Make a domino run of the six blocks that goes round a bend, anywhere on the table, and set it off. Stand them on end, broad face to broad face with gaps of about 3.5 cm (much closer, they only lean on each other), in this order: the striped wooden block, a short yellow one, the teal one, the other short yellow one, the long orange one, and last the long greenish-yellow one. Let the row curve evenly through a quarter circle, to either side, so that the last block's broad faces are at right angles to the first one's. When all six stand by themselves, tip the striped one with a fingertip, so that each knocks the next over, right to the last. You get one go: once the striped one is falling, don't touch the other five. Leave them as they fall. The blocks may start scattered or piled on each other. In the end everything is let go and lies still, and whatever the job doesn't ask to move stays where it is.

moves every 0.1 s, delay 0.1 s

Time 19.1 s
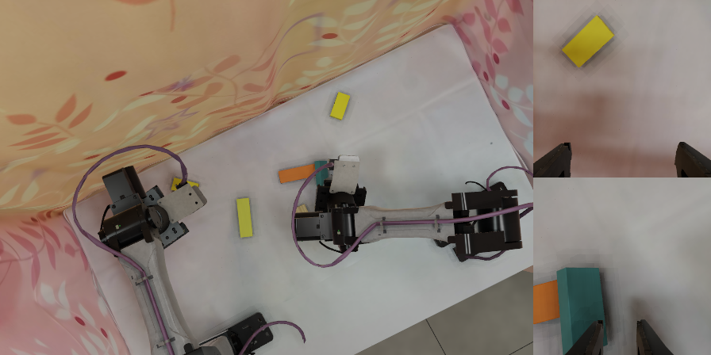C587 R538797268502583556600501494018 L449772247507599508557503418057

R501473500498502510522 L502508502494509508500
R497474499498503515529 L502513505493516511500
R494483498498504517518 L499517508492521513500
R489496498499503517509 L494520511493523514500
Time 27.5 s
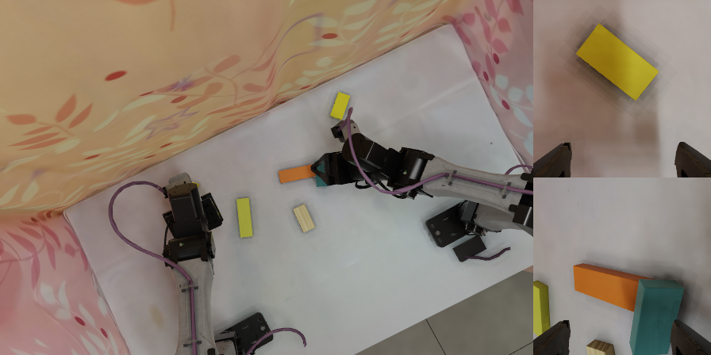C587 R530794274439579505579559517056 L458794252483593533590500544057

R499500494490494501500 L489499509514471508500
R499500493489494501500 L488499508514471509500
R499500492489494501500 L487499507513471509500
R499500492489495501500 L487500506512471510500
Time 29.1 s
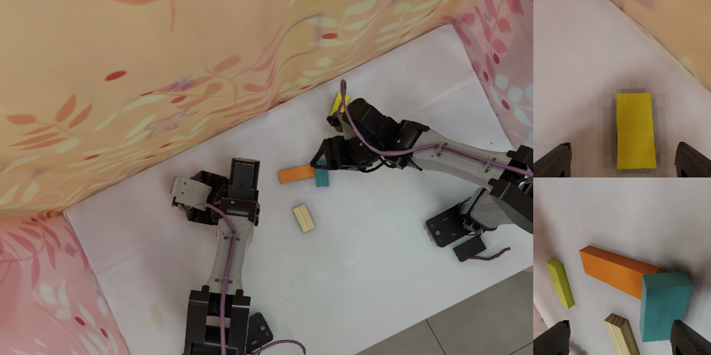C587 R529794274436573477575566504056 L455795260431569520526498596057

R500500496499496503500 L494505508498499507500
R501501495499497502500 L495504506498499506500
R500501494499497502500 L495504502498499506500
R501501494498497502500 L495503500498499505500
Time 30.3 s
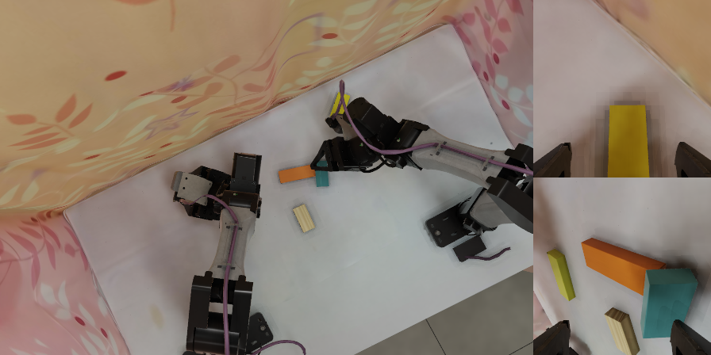C587 R529794273435571474573568506056 L453796262426565519525501597057

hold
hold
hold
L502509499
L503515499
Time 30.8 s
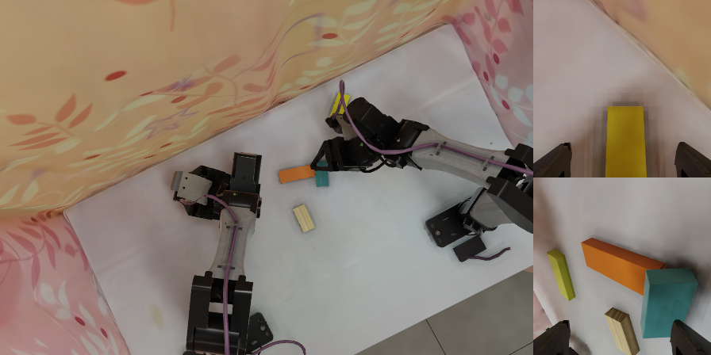C587 R529794273435571474573568506056 L453796263426564519525500597057

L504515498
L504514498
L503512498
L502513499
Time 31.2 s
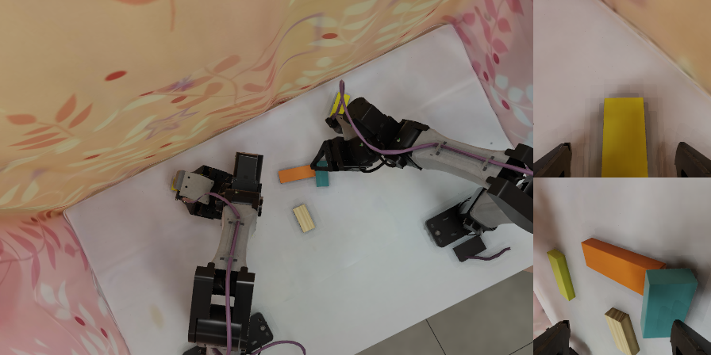C587 R529794273435571474573568506056 L454800263426565519526501597057

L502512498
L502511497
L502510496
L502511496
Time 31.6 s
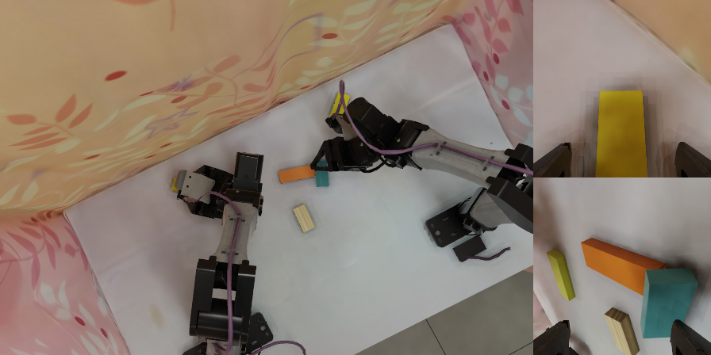C587 R529794273435571474573568506056 L454803263426565519526501597057

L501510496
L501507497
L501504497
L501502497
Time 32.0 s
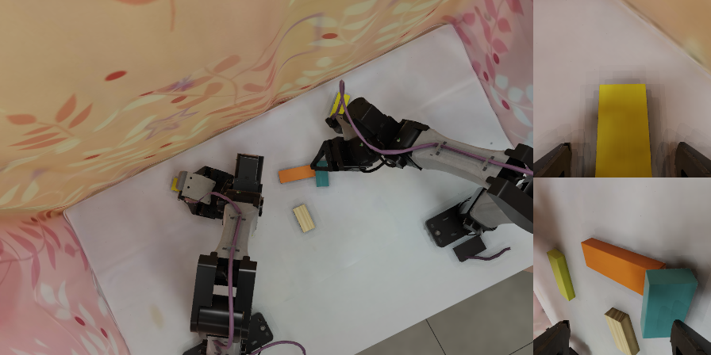C587 R529794273435571474573568506056 L454805263426565519526501597057

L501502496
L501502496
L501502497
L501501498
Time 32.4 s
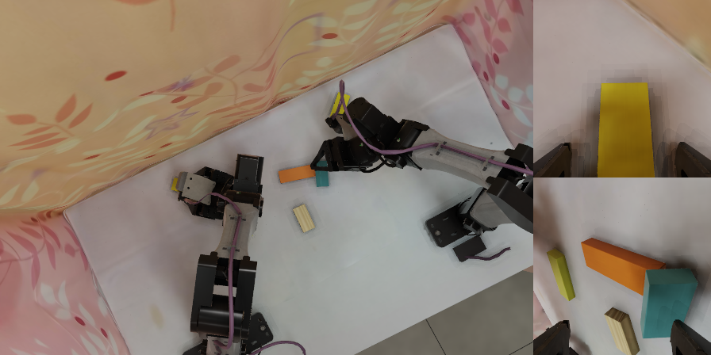C587 R529794273435571474573568506056 L454805263426565519525501597057

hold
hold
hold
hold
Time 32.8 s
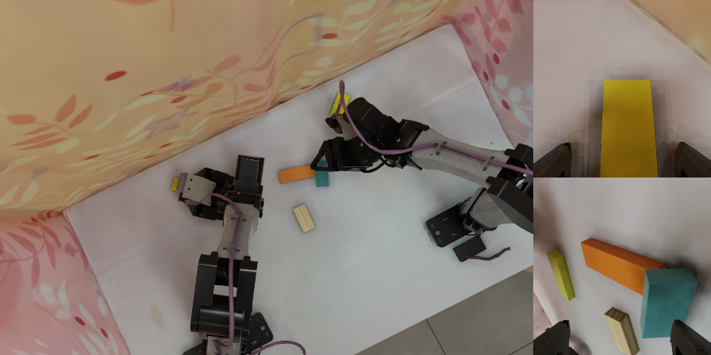C587 R529794273435571474573568506056 L454806262426565519525501597057

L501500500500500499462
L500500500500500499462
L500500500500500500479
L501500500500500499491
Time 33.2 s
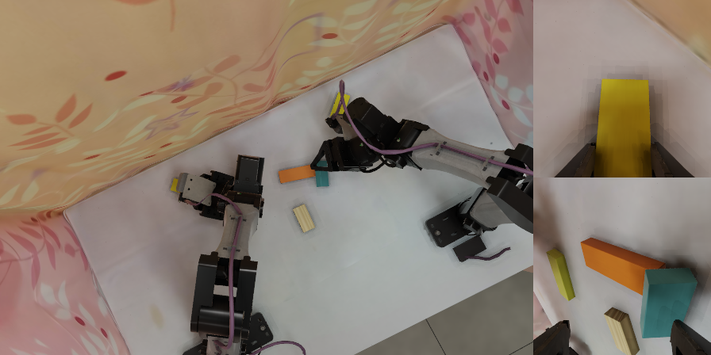C587 R529794273435571474573568506056 L454805262426565519525501597028

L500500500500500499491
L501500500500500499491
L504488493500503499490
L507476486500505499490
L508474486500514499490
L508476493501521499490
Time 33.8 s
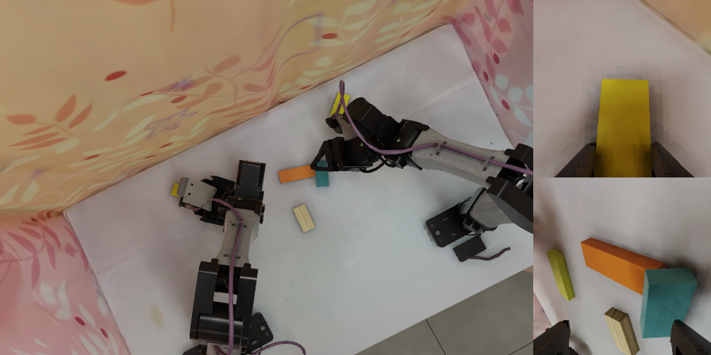C587 R529794273435571474573568506056 L455802258427565521529501596028

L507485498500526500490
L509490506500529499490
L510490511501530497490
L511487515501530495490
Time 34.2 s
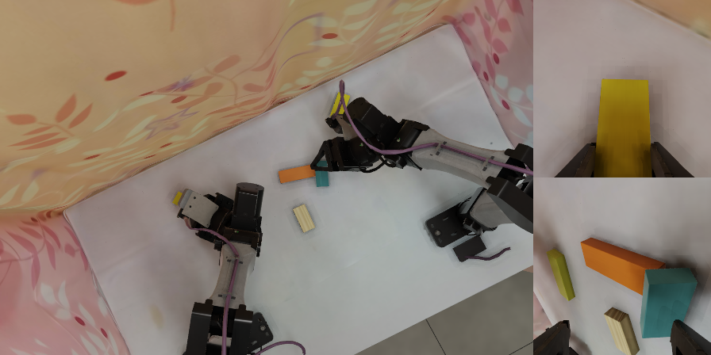C587 R529794273435571474573568506056 L457800252433566533548504588028

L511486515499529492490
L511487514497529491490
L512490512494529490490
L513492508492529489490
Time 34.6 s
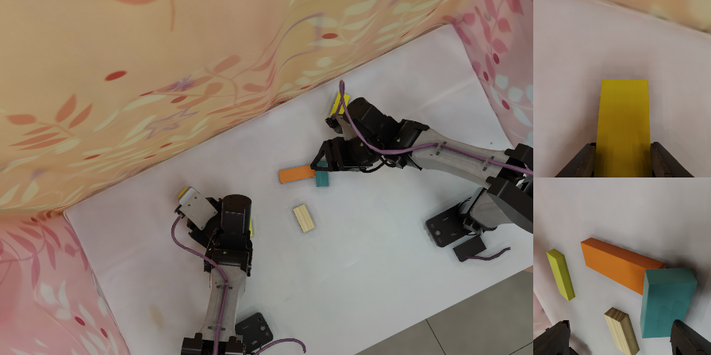C587 R529794273435571474573568506056 L459797253451573547571502571028

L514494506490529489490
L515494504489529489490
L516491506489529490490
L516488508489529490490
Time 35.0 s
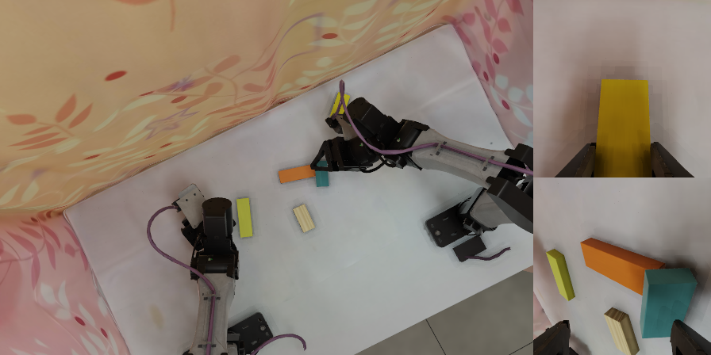C587 R529794273435572474573568506056 L461798252470584545585503552028

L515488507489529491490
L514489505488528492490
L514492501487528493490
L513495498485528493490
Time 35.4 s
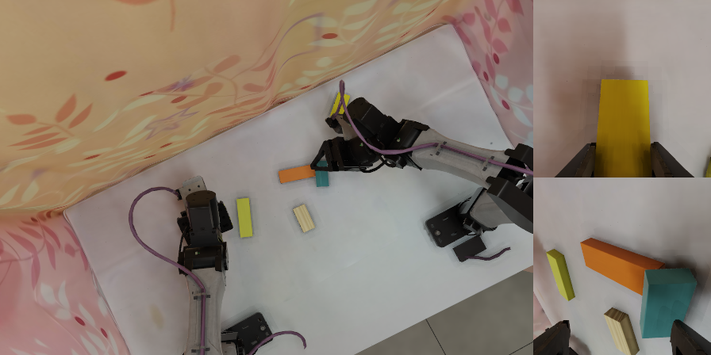C587 R529794273435572474573568506056 L464795253486591538595502530028

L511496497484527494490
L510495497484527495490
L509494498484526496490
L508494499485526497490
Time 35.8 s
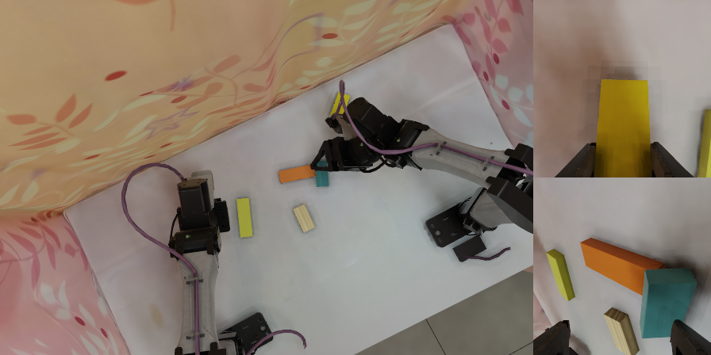C587 R529794273435572474573568506056 L466795252496597523600502507028

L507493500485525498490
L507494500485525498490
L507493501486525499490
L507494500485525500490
